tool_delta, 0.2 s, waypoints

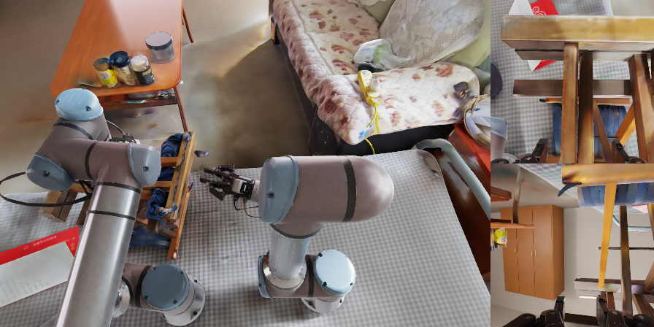R -165 848 540, -95 -14 27, -28 -1 -96, 37. L -398 684 416, -20 98 1, 7 0 100, 71. Camera 1401, -2 82 57, 100 3 0

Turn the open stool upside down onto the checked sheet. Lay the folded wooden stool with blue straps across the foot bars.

R500500500500500500501 L539522441500500500499
